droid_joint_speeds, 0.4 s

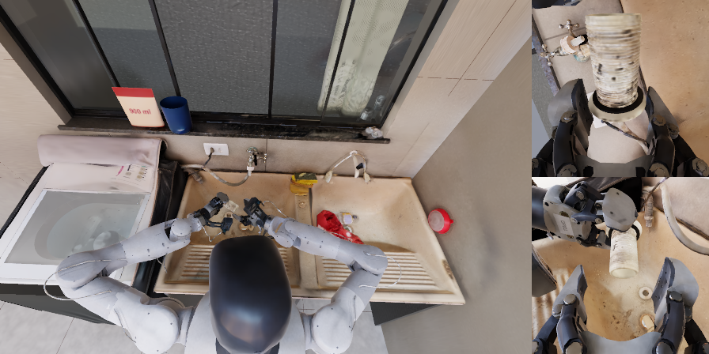R joints -3 -45 -5 -115 -4 9 5, 452 75 400, 48 87 -10, 88 -48 0, 77. L joints -24 -21 38 -124 97 3 -17, 501 147 390, 79 -56 -24, -9 29 -95, 60. Camera -86 -35 1292, 63 -1 -78, 3 -100 3

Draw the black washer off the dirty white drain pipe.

[-0.03, -0.08, 0.00, 0.07, -0.02, -0.01, -0.05, 0.40, -0.02, -0.01, 0.05, -0.07, 0.36, 0.01, -0.18, 0.68]
